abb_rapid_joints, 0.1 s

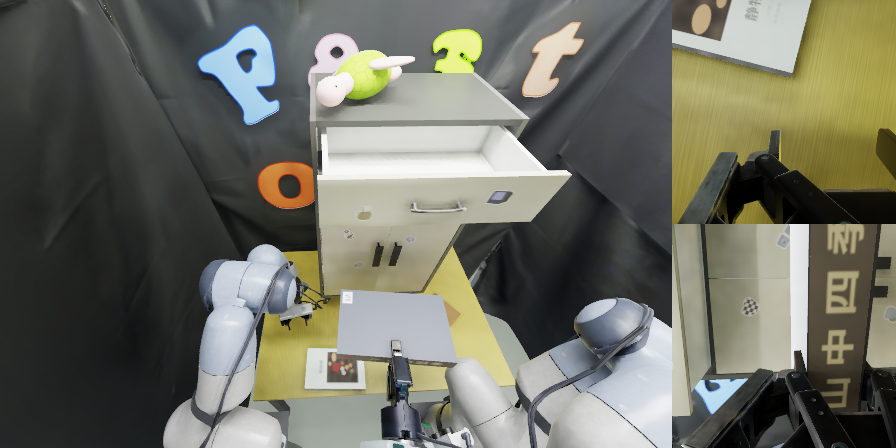R joints 109 -41 16 -159 -58 64 33, 124 -84 687, 99 -13 -6, -6 -1 -100, 38. L joints -13 38 2 -128 -17 145 -7, 405 205 136, -37 -8 -93, -21 98 0, 74. Camera -55 67 1309, 68 -4 -73, -6 -100 1
T_ROB_R: MoveAbsJ [108.8,-41.2,16.3,-159.4,-58.1,64.1,33.5], vmax, fine, tool0;
T_ROB_R: g_MoveTo 38.2;
T_ROB_L: MoveAbsJ [-13.1,38.3,1.8,-128.1,-17.3,145.5,-7.4], vmax, fine, tool0;
T_ROB_L: g_MoveTo 74.3;

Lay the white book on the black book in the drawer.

T_ROB_R: MoveAbsJ [110.5,-45.7,16.3,-155.5,-63.3,63.0,24.5], vmax, fine, tool0;
T_ROB_R: g_MoveTo 0.4;
T_ROB_L: g_MoveTo 73.7;
